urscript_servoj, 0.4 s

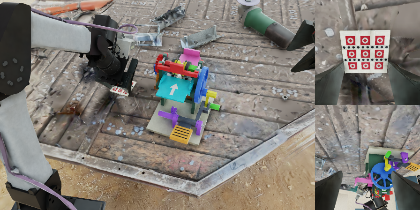R joints -4 118 116 -88 -15 90, 396 -247 174, 1 26 -96, -100 6 0, 78. L joints -7 110 69 -23 3 6, 404 246 17, 42 -11 -90, -24 -97 0, 69. Camera -82 1 558, 61 15 -78, 15 -99 -8
servoj([-0.0697, 2.0570, 2.0177, -1.5319, -0.2648, 1.5655]) # right
rq_move(26) # right
servoj([-0.1154, 1.9198, 1.1997, -0.4030, 0.0597, 0.1129]) # left
rq_move(53) # left

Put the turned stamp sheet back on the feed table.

rq_move(29) # right
servoj([-0.1166, 1.8636, 1.2398, -0.4429, 0.0606, 0.1073]) # left
rq_move(84) # left
